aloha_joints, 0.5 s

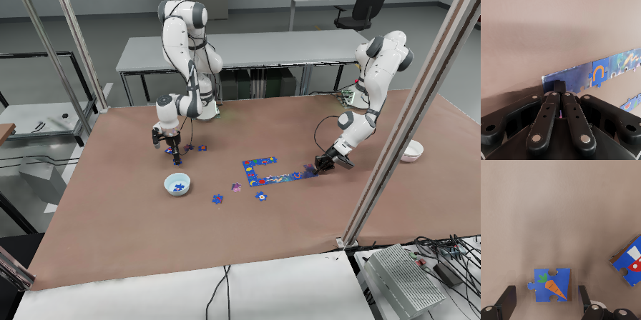R joints -18 15 -3 -147 4 162 56, 414 -685 25, -1 -1 -100, -99 -17 1, 69. L joints -20 56 -22 -87 -29 157 -6, 587 7 16, 1 -57 -82, 1 -82 57, 0. Camera 1492 -486 987, -73 9 -68, 12 99 0
[-0.353, 0.975, -0.383, -1.519, -0.506, 2.738, -0.100, 0.00, -0.309, 0.268, -0.053, -2.574, 0.072, 2.831, 0.977, 0.78]

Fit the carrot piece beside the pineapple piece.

[-0.356, 0.987, -0.380, -1.509, -0.504, 2.737, -0.101, 0.00, -0.309, 0.288, -0.053, -2.575, 0.100, 2.861, 0.947, 0.78]
